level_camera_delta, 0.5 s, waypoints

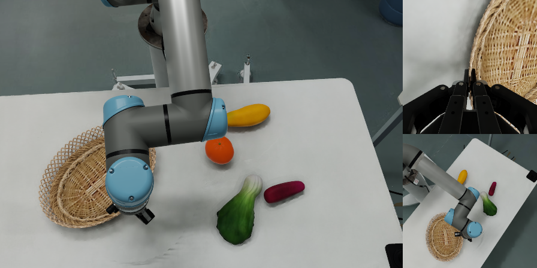R -165 837 258, -18 97 17, -71 -25 66, 6. Camera 887, 1 88 47, 100 -1 0

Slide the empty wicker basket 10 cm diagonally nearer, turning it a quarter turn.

R501482559500445500494
